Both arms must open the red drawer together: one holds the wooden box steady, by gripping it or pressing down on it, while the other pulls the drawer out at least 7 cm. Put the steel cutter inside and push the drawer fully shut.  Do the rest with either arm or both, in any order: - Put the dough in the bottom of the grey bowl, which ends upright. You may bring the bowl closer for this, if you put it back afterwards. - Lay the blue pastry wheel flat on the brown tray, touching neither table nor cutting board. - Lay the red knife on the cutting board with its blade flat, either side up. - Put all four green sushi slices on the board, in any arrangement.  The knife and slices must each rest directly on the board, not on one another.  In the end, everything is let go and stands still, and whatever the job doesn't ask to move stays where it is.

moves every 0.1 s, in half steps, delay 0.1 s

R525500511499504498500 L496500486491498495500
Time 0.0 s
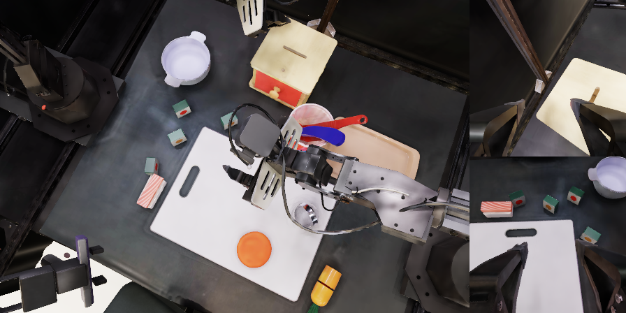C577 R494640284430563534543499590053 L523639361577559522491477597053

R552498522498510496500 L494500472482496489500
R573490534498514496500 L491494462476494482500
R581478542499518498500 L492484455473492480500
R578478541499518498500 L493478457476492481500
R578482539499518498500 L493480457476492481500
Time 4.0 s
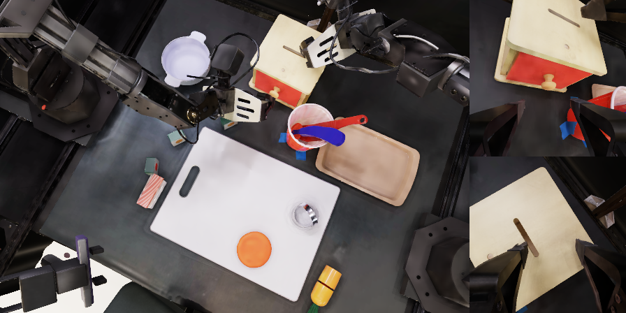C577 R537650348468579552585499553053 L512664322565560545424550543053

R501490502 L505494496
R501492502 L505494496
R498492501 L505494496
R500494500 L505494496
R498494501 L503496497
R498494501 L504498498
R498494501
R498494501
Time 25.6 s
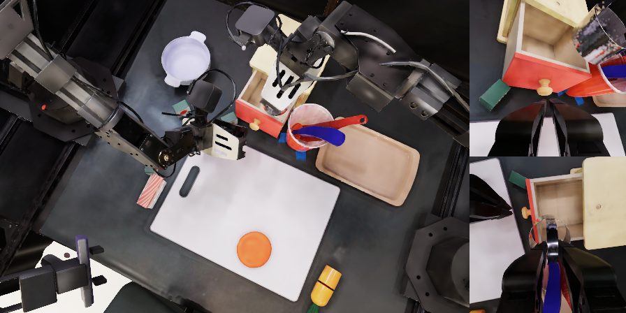C577 R516638314483598513556499583011 L503664303567560544426551545002

R492482530503496505490
R494482529503496505490
R495480527503496505490
R495478527503496505490
R497478526503496505490
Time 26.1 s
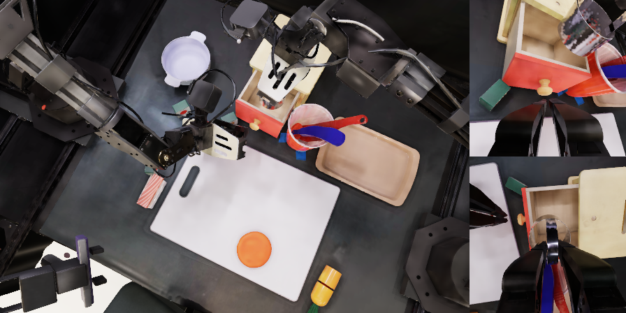C577 R514640318482598512553499585011 L503664303567560544426551545002

R496478524503498507490
R498476519503500507490
R500474513503500507490
R499474512503500505490
R499472512505500506490
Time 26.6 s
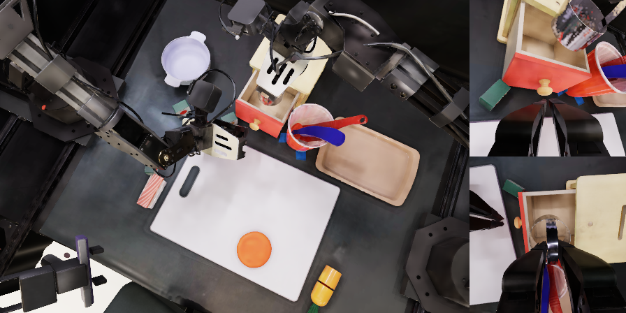C577 R514640320482598511551499586011 L503664303567560544426551545002

R501474511503500505490
R501474511503500505490
R502474508503502505490
R501474511503502507490
R501474511505502506490
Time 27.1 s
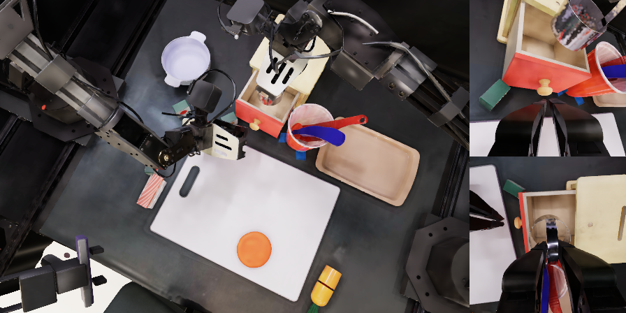C577 R514640320482598511551500586011 L503664303567560544426551545002

R502474510505502506490
R502476508503500505490
R503474507503500505490
R503474507503502505490
R503476507503502505490
R503476507503502505490
R503476507503502505490
R503476507503500505490
R503476507503500505490
R503476507503502505490
R503476507503502505490
R503476507503502505490
R503476507503502505490
R503476507503502505490
R503476507503500505490
R503476507503502505490
R503476507504502505490
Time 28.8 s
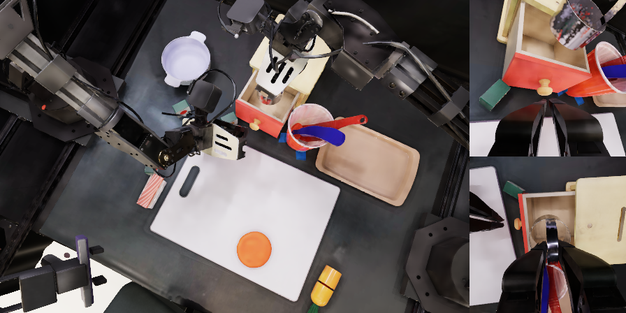C577 R514640320482598511551500586011 L503664303567560544426551545002

R501476506504500505490
R503476505
R500482504
R503488505
R503490505
R504492505
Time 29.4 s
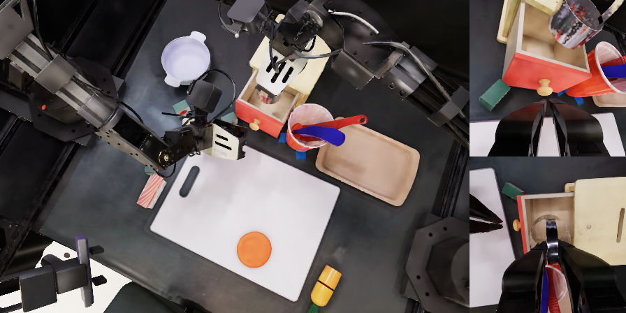C577 R513641321481597512551499586011 L503664303567560544426551545002

R504494505
R504494505
R503494505
R502496504
R503494503
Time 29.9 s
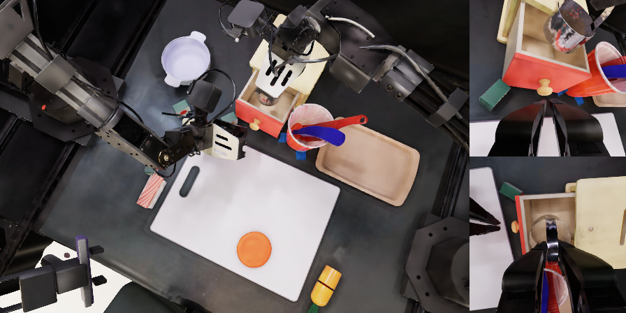C577 R513644321481597512551499586011 L503664303567560544426551545002

R503496503
R502496504
R502494504
R502496504501500502490
R502498504
